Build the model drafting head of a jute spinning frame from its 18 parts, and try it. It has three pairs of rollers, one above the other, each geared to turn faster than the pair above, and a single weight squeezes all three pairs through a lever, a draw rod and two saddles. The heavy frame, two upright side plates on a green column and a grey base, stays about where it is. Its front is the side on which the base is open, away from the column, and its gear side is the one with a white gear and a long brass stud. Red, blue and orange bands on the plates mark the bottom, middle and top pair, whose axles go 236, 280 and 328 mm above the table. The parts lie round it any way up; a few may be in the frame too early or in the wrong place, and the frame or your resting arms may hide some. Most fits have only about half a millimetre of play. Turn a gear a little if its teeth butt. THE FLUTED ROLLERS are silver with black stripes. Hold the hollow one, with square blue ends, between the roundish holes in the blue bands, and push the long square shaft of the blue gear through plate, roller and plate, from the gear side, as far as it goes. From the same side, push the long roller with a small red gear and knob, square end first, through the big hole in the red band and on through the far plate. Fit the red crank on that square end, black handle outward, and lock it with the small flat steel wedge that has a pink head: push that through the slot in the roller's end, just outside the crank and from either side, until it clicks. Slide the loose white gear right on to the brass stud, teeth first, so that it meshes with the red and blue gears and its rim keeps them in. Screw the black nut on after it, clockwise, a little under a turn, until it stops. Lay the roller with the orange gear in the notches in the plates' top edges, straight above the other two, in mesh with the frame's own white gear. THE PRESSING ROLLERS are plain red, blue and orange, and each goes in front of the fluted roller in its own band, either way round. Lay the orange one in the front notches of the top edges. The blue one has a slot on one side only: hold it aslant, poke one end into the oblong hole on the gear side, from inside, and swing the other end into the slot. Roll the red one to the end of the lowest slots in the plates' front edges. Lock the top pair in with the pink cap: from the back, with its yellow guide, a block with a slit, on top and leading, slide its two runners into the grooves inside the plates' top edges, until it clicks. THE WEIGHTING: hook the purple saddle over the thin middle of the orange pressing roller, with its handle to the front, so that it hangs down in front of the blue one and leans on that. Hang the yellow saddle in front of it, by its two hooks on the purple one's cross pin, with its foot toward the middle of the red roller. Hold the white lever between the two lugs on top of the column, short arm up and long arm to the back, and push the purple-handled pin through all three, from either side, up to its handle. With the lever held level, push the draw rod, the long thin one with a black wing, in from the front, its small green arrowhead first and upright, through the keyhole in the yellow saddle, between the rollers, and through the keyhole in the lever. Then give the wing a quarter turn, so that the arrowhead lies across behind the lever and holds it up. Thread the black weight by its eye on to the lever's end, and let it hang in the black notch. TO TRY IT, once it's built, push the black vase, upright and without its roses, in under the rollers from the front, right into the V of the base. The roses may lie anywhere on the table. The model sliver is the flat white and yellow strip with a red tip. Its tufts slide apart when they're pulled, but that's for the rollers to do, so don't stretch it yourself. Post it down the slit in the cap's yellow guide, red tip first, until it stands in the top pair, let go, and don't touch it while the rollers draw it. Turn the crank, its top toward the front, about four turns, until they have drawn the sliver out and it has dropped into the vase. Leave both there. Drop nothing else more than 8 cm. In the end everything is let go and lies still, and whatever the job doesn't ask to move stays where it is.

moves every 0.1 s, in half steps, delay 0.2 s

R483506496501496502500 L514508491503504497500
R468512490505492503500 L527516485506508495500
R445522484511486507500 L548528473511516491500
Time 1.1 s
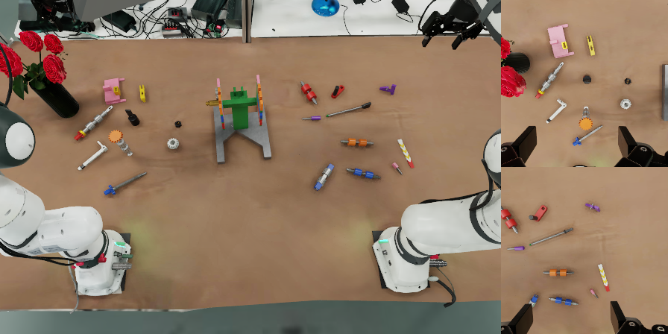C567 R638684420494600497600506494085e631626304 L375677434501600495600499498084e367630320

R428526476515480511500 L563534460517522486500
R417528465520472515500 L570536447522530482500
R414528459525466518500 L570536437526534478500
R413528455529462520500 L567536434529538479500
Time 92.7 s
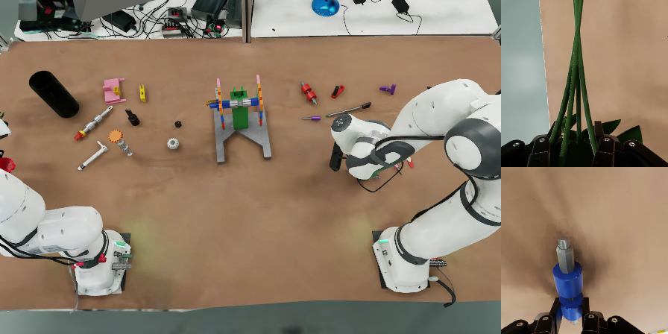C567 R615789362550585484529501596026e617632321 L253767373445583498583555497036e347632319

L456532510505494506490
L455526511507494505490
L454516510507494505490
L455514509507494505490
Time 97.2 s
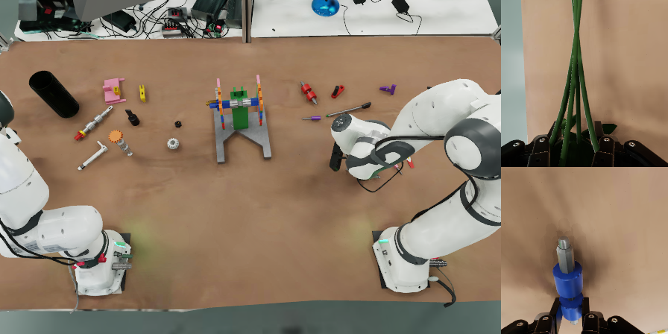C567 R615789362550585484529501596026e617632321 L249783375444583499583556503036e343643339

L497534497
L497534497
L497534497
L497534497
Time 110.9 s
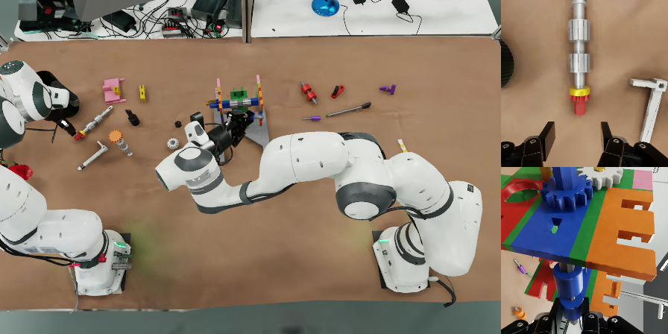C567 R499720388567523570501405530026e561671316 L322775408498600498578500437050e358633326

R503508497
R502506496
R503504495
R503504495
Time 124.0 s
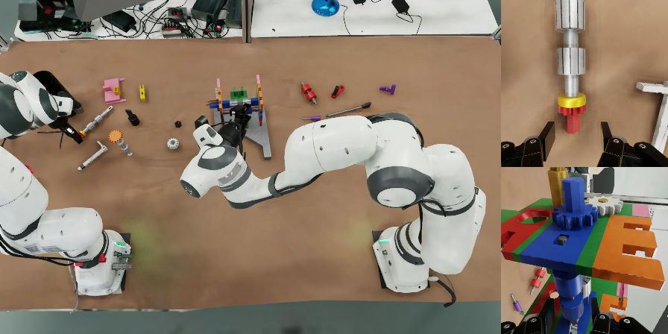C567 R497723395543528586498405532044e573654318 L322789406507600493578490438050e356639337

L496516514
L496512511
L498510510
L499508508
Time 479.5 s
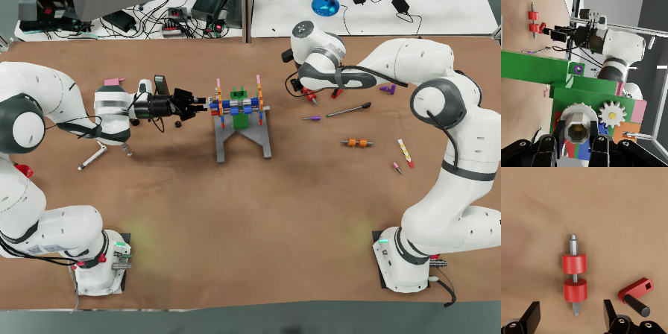C567 R562772454522597512587475541072e620665362 L462729406600500504499401514027e368635333

L518498500502506496490
L518498500502506496490
L518498500502506496490
L518498500502504496490
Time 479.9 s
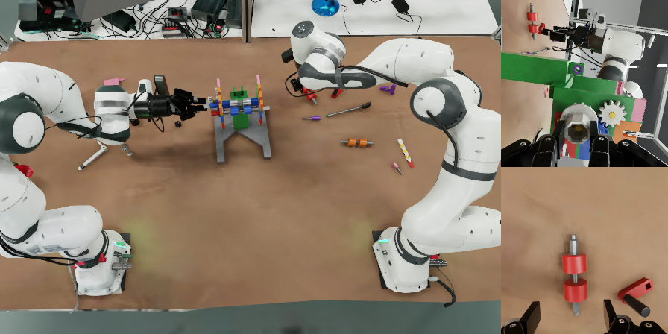C567 R562772454522597512587475541072e620665362 L462729406600500504499401514027e368635333

L518498500502504496490
L518498500499504496490
L518498500499504496490
L518498500499504496490
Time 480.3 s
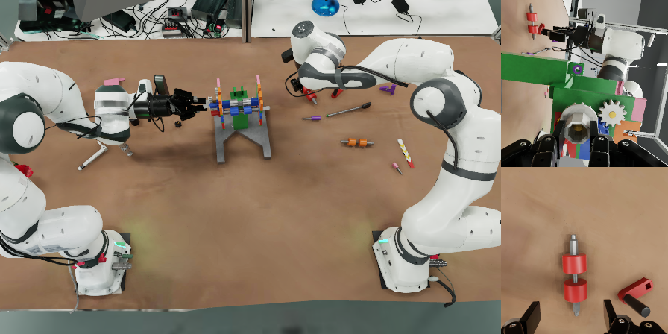C567 R562772454522597512587475541072e620665362 L462729406600500504499401513027e368635333

L518498500499504496490
L518498500499504496490
L518498500493504495490
L518496500488504495490
L518496500482504494490
L518496500476504494490
L518496500481504493490
L518498500486504493490
L518498500491504495490
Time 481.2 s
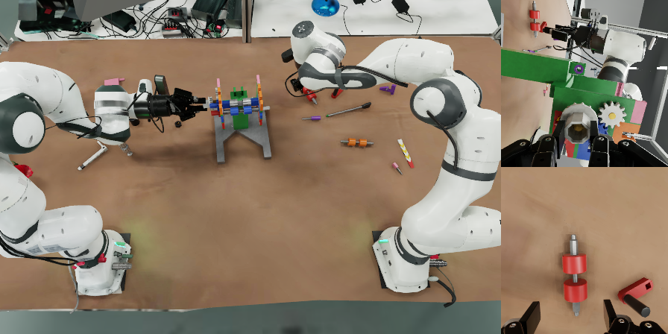C567 R562772454522597512587475541072e620665362 L462729406600500504499402519027e368635333

L518498500492504494490
L518498500492504494490
L518498500492504494490
L518498500492504494490
L518498500492504494490
L518498500492504494490
L518498500492504494490
L518498500492504494490
L518498500492504494490
L518498500492504494490
L518498500502504496490
L518498500510504497490
L518498500520504496490
L518498500526504497490
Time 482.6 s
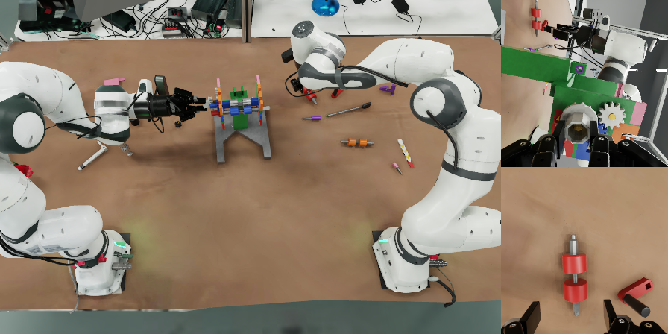C567 R562772454522597512587475541072e620665362 L462729406600500504499402519027e368635333

L518498500519504497490
L518498500510504497490
L518498500506504498490
L518498500503504497490
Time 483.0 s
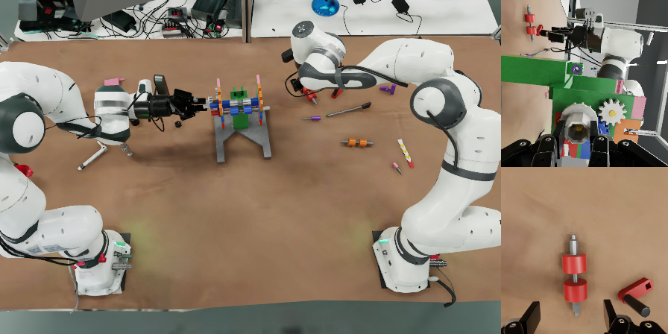C567 R562772454522597512587475541072e620665362 L462729406600500503499400509027e368635333

L518498500
L518498500
L518498500
L518498500
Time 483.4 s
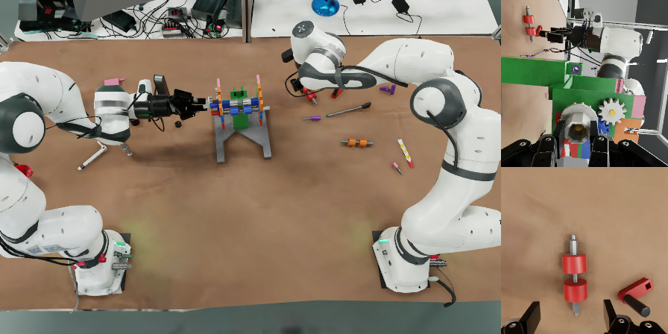C567 R562772454522597512587475541072e620665362 L462729406600500503499400508027e368635333

L518498500
L518498500
L518498500
L518498500
L518498500
L518496500492504496490
L518496500483504496490
L518496500478504495490
L518496500472504495490
L518496500469504494490
L517496502468504493490
L518496500474504493490
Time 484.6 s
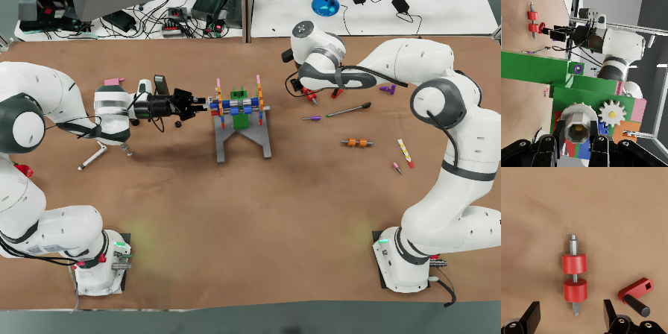C567 R562772454522597512587475541072e620665362 L462729406600500503499402518027e368635333

L518498500482504494490
L518498500489504493490
L518498500492504494490
L518498500492504494490
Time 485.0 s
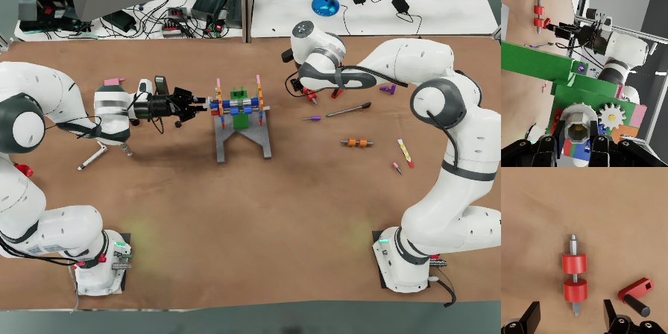C567 R562772454522597512587475541072e620665362 L462729406600500504499403525027e368635333

L518498500492504494490
L518498500492504494490
L518498500492504494490
L518498500492504494490
L518498500492504494490
L518498500492504494490
L518498500492504494490
L518498500492504494490
L511498501493504495490
L506498501496502495490
L500500500497502497490
L494500499499500498490
L489500499
L487500497500500500490
L487500497
L487500497
L487500497
L487500497
L487500497
L487500497
L487500497
L487500497
L487500497
L487500497
L487500497
L487500497
L487500497
L486500499
L483500498
L483500498
L485500497
L485500497
L485500497
L485500497
L485500497
L485500497
L485500497
L485500497
L483500498
L485500497
L485500497
L485500497
L480500498
L477500498
L477500498
L477500498
L479500497
L480500498
L489500499
hold
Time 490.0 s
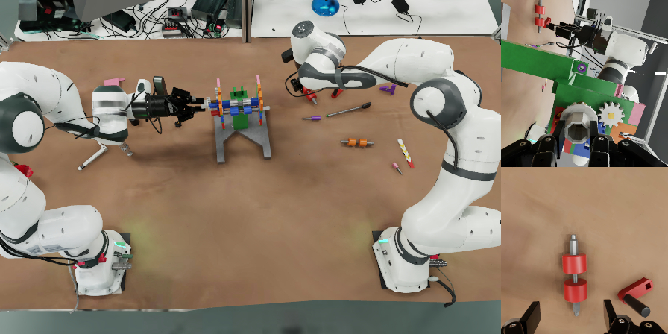C567 R562772454522597512587475541072e620665362 L460729405600499503499403526027e367635332

L502498506
L504498505
L504498505
L504498505
L504498505
L504498505
L504498505
L504498505
L504498505
L507500505504502499490
L509500505509504498490
L511500507513508497490
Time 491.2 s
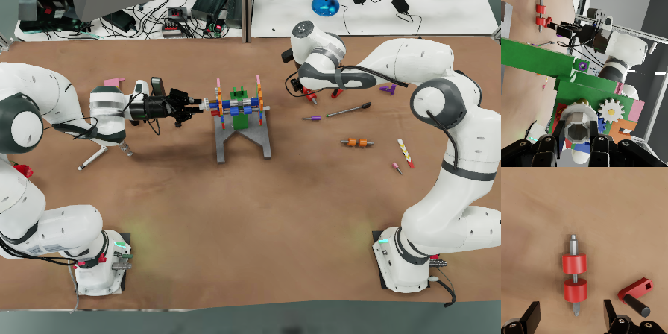C567 R562772454522597512587475541072e620665362 L459729405600499503499403525027e367635332

L514500507515510496490
L514498507510510497490
L515498506506510495490
L515500506503508495490
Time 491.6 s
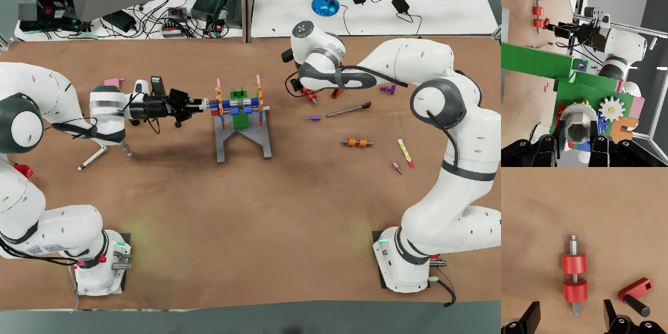C567 R562772454522597512587475541072e620665362 L459729405600500501500402519027e367635332

L515500506501506494490
L515500506501506494490
L514500507499506493490
L514500507499506493490
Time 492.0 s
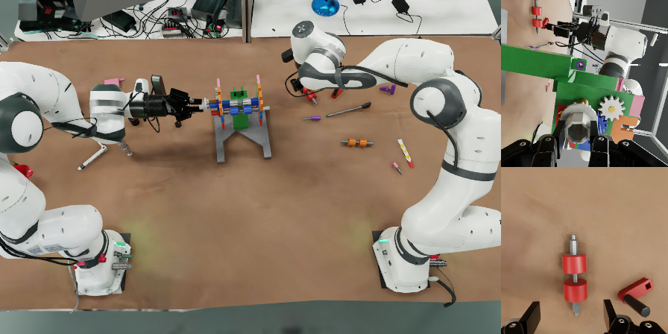C567 R562772454522597512587475541072e620665362 L459729405600501501500402518027e367635333

L514500507499506493490
L514500507499506493490
L514500507499506493490
L512500505499506493490
L511500504499504496490
L511500504
L510500502
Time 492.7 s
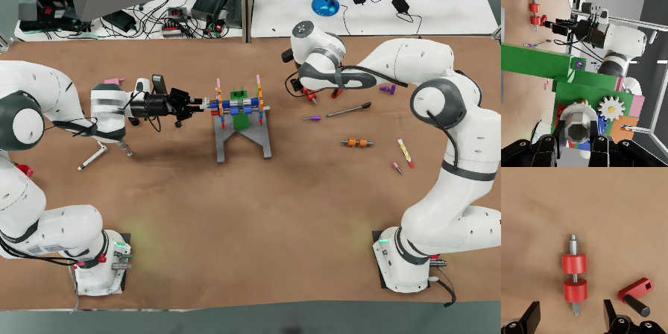C567 R562772454522597512587475541072e620665362 L459729405600498498499402518027e366636334

L510500502
L508500501
L508500501
L508500501
L508500501
L508500501
L508500501
L508500501
L508500501
L508500501
L511500501
L514498501
L514498501
L511500501
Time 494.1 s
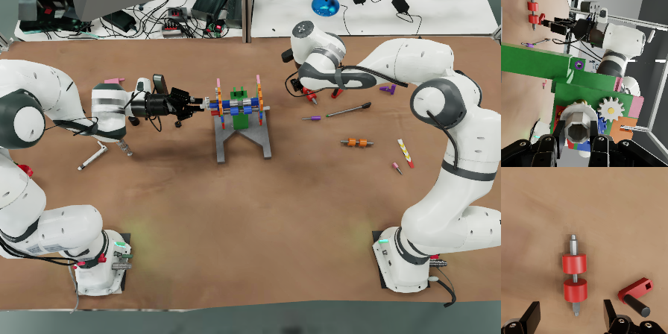C567 R562772454522597512587475541072e620665362 L460729406600498498498402518027e366637336

L506500501
hold
hold
hold
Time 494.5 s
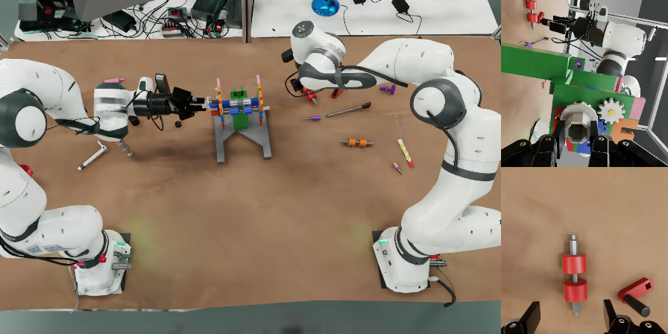C567 R562772454522597512587475541072e620665362 L461729406600498497498402518027e367637336

L506500501
L511500501
L513500500
L511500501
L510500499
L508500501
L508500501
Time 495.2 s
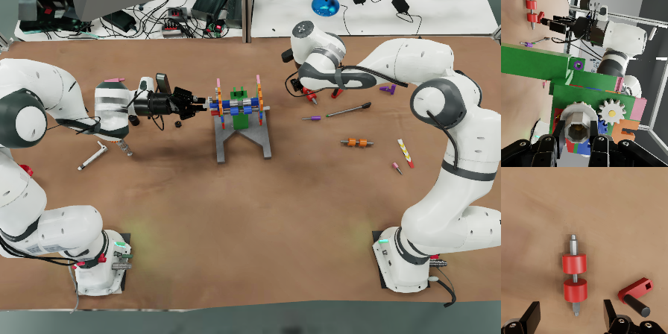C567 R562772454522597512587475541072e620665362 L462729406600498497499401517027e367637336

L508500501
L508500501
L507500499
L506500501
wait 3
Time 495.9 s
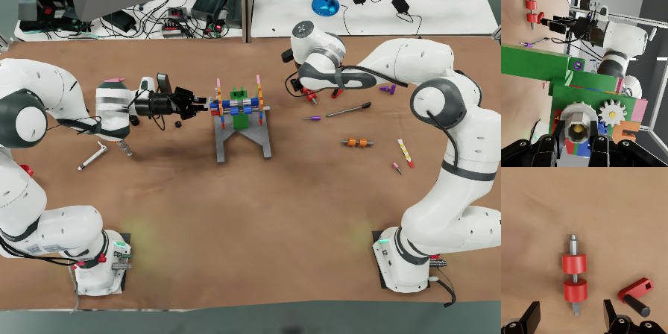C567 R562772454522597512587475541072e620665362 L463729406600498497499401517027e367637336

L507500499
L513500500
L514500501
L513500500
L513500500
L513500500
L513500500
L513500500
L513500500
L513500500
L513500500
L513500500
L513500500
L513500500
L513500500
L513500500
L513500500
L512498498
L512498498
L512498498
L512498498
L512498498
L512498498
L512498498
L512498498
L512498498
L512498498
L512498498
L512498498
L512498498
L512498498
L516498497504500499490
L517498496510500499490
L517498496510500499490
L517498496510500499490
L517498496507500499490
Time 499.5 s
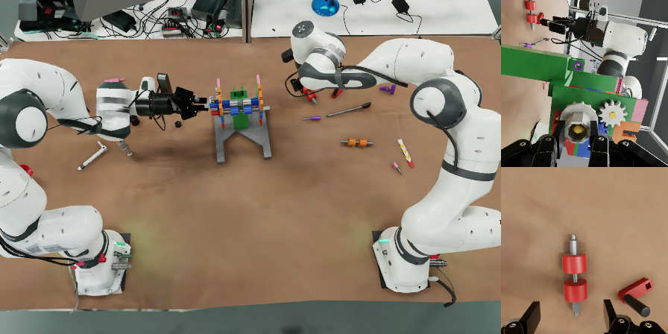C567 R562772454522597512587475541072e620665362 L463729406600498497499401516027e367637336

L517498496
L517498496
L517498496
L517498496
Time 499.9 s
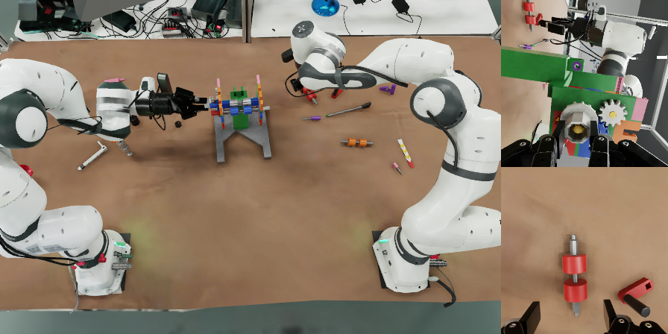C567 R562772454522597512587475541072e620665362 L463729406600498497499401514027e367637336

L517498496
L517498496
L517498496
L517498496
L517498496
L517498496
L517498496497500500490
L517498496492500499490
L517498496486500499490
L517498496480500498490
L517498496485500497490
L517498496490500498490
L517498496493500498490
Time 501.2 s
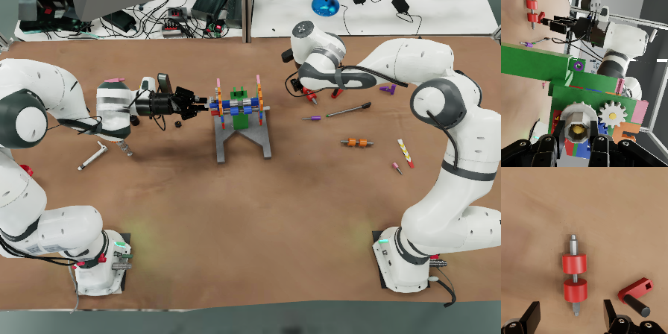C567 R562772454522597512587475541072e620665362 L463729406600498497499402520027e367637336

L517498496
L517498496
L517498496
L517498496
